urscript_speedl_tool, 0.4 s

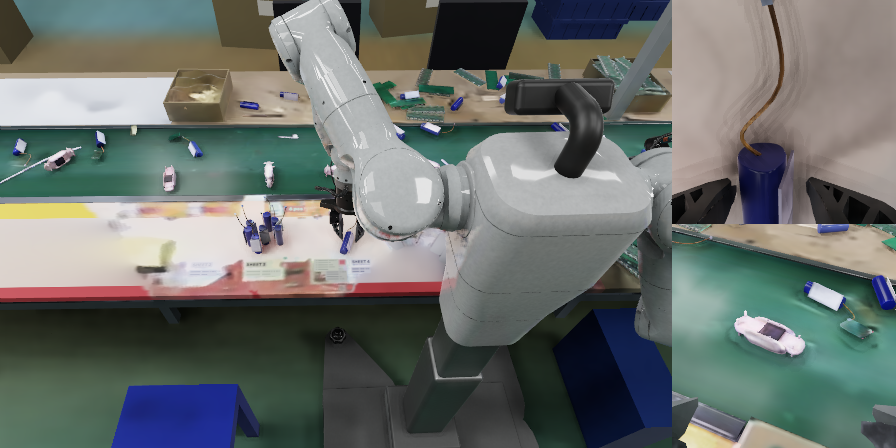R 699 738 783, -29 57 77, 93 -2 37, 79. L 36 869 656, 0 96 -27, 96 -8 -27, 32. Camera 886, 0 78 63, 100 0 0

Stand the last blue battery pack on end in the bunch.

speedl(in_tool([0.000, 0.000, 0.000, 0.00, 0.00, 0.00]), a=5) # right
rq_move(0) # right
speedl(in_tool([-0.004, -0.001, -0.012, 0.00, -0.01, -0.01]), a=5) # left
rq_move(255) # left
